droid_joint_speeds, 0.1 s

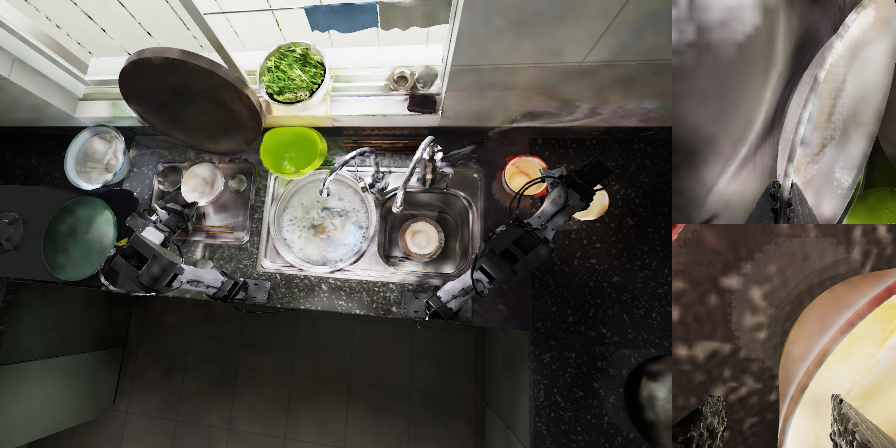R joints -44 117 87 -44 9 -64, 304 -642 50, 9 -31 -95, 29 -90 32, 48. L joints 58 95 40 -11 48 -31, 269 499 37, 77 -18 -61, 60 -12 79, 5. Camera -6 -211 1155, 20 19 -96, 9 -98 -17

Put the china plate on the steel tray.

[0.00, 0.01, 0.02, -0.02, 0.00, 0.01, 0.53, 0.00, 0.00, 0.00, 0.00, 0.00, 0.00, 1.00]
